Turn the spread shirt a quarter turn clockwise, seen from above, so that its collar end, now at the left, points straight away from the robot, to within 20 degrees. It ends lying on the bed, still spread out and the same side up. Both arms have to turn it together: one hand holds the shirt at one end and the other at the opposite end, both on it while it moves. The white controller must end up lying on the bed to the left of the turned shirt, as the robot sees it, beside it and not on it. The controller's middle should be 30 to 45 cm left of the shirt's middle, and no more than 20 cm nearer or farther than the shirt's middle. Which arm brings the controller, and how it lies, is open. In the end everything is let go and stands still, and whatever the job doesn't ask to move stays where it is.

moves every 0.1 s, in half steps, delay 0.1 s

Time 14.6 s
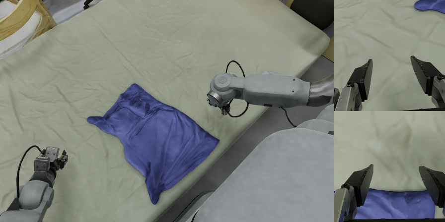C565 R555751370511598518574504433064e626647331 L382740315479573565596527501051e405634193

R562502550506502492500 L485488459509486487505e511504448
R562502550506500492500 L485488459509486487505e512504449
R565502550509500491500 L487490461508486486500
R565504547509500491500 L486488462508486489500
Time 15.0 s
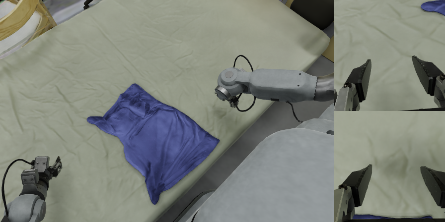C565 R566751380515596522574504433066e629640331 L378738307479572567598517512055e406634183

R566504546507500490506 L486488462508486489500
R565504547507502490506 L487492461507488488500
R565504547508502493506 L487490463507488488500
R565502547508500493500 L488490466507488490500
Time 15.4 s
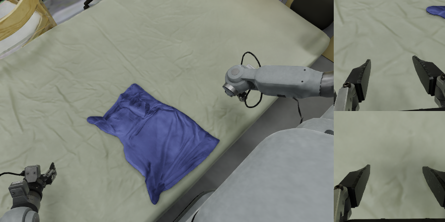C565 R578753389520594527575504433071e630635332 L375735300479570569597508521055e408632177

R567502547507500490500 L490492470506490492505
R565504547507500490500 L492494474506492492505
R565504547509500491505 L493494480505494494500
R567504547509500491505 L493496482504496495500
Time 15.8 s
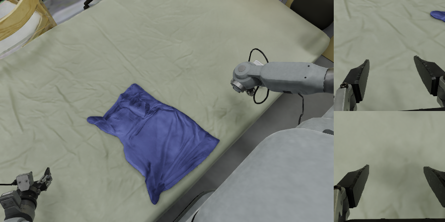C565 R589753398524592532575504434074e631632332 L373733294478568570596503527060e410630172

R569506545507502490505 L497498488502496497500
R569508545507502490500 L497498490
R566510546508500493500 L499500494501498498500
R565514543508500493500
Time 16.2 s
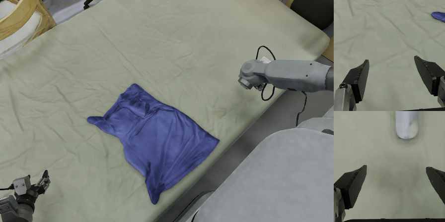C565 R601755407528589537575504434078e631631332 L372733293478568570596501529060e410630170

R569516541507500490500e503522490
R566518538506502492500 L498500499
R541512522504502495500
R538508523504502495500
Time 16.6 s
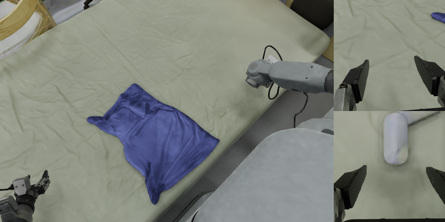C565 R613758413533586540575502434078e631634331 L372733293478568570596500529060e410630170

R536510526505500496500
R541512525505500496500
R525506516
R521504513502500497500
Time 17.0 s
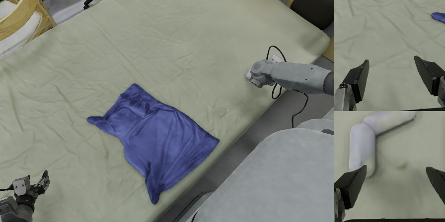C565 R618760417534584542575502434078e631637330 L372733292478568570596500529060e410630170

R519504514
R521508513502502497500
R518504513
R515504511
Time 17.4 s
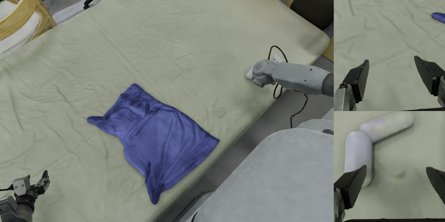C565 R621762419535583543575502434078e631639330 L372733292478568570596500529060e410630170

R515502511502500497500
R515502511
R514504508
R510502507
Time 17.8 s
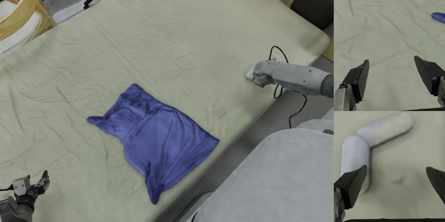C565 R624762421536582544575502434078e630640329 L372733292478568570596500529060e410630170

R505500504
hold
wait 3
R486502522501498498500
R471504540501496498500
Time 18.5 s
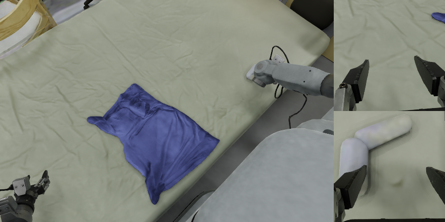C565 R623763424536582544576501435078e628643330 L372733292478568570596500529060e410630170

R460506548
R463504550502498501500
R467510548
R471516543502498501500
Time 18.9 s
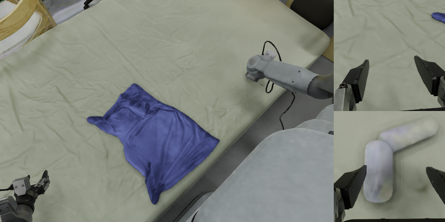C565 R615765433535582546578502437078e623652331 L372733292478568570596500529060e410630170

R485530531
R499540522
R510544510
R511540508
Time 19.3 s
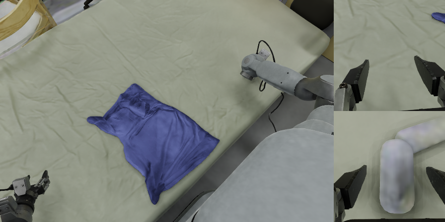C565 R614772437534582546578503438078e617658332 L372733292478568570596500529060e410630170

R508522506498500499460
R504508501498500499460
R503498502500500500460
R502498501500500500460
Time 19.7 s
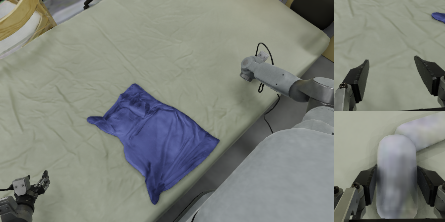C565 R615775437534582546578502438048e615661333 L372733292478568570596500529060e410630170

R502498501500500500460
R502498501501500498460
R502498501501500498460
R502482501
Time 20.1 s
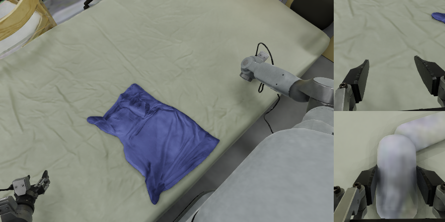C565 R615774437535582546578502438048e616660333 L372733292478568570596500529060e410630170

R500464500
R500436503
R499422504e539458494
R498448503e525476493
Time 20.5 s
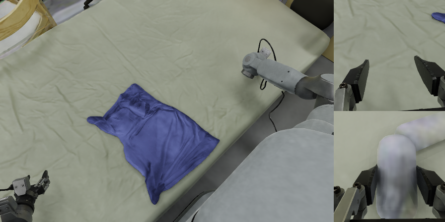C565 R616764437535582546578501437048e619656332 L372733292478568570596500529060e410630170

R494482501
R498502496
hold
hold
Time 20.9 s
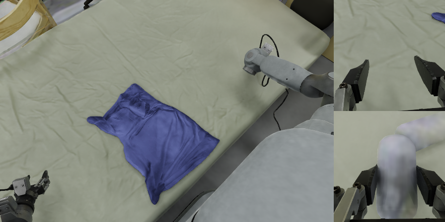C565 R615762438535582546578502438048e622652332 L372733292478568570596500529060e410630170

R477500481500492500490
R453498463500484500490
R440498454499478502490
R436496456499476502490
R439496455500476500490
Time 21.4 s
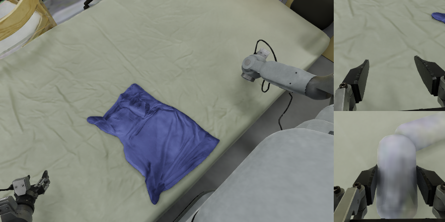C565 R605762430528582550585502448048e626649330 L372733292478568570596500529060e410630170

R439496455500478500490
R438498452500478500490
R437496454500476500490
R440496454500476500490
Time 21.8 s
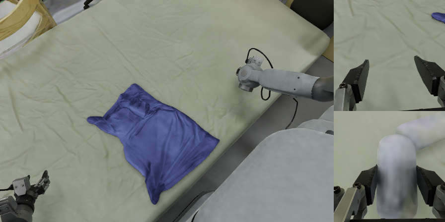C565 R593761421520582554593502462048e629644329 L372733292478568570596500529060e410630170

R440496454500476500490e511490491
R438498452499476502490e510494490
R438498452499478502490
R440498454499478502490
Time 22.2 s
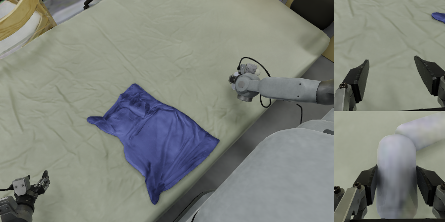C565 R582761412511582556597502478048e630642328 L372733292478568570596500529060e410630170

R439494455500478500490
R441496455500478500490
R441498452500476500490
R441496452500476500490
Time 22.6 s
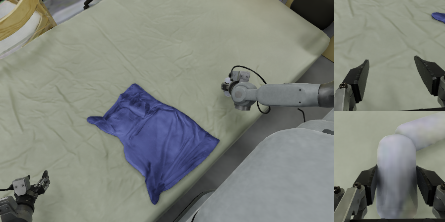C565 R570760404502582558600502493048e631641328 L372733292478568570596500529060e410630170

R440496454497478500490
R440496454497478500490
R439494455500478500490
R437496454502478501490e501516491
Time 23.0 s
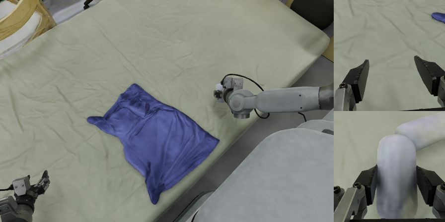C565 R557759394493582557599501511048e631642328 L372733292478568570596500529060e410630170

R437498451499478502490
R439498451499478502490
R440496454499478502490
R438496452499478502490
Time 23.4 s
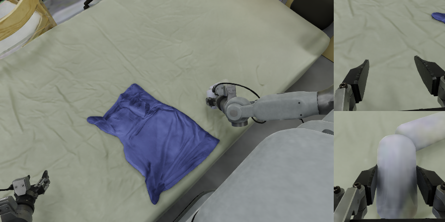C565 R547759386485582555597501525048e631644327 L372733292478568570596500529060e410630170

R435496453499478502490
R435496453499480502490e495528489
R439496451500482503490e495530486
R443496449500482503490
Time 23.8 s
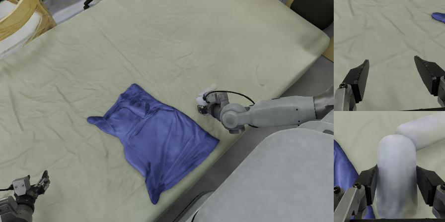C565 R535758377477582552592502538048e629649326 L372733292478568570596500529060e410630170

R447500447500482500490
R446498445500482500490
R444496444499482502490
R447498444499484502490
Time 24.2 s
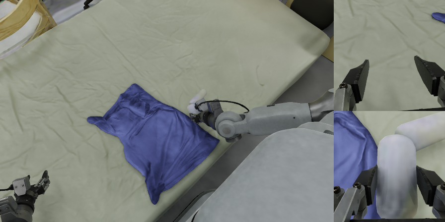C565 R525758366470582548586502550048e628654324 L372733292478568570596500529060e410630170

R447498444499484502490
R446498441499482502490
R449498445499482502490e489536482
R449498445500484500490e485538479
